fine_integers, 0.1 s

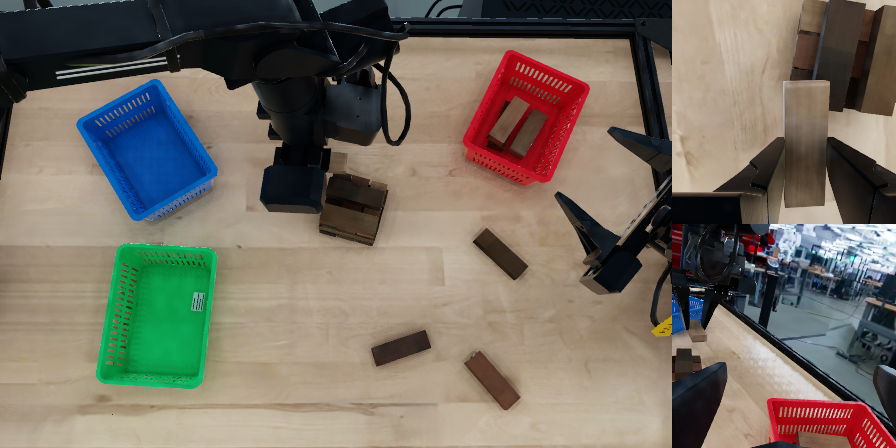R 100 -256 173, 66 75 -4, 74 -64 22, 80. L 148 23 89, -6 -17 -98, -99 11 4, 22. Camera -118 16 708, 29 -3 -96, -1 -100 3
9974,-25566,17344,-17239,-10244,-18325,7980,14783,2317,8877,19855,-22151,1312,2185

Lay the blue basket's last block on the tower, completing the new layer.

9974,-25566,17344,-17251,-10226,-18333,7980,14912,18,8627,19014,-22850,1181,1056
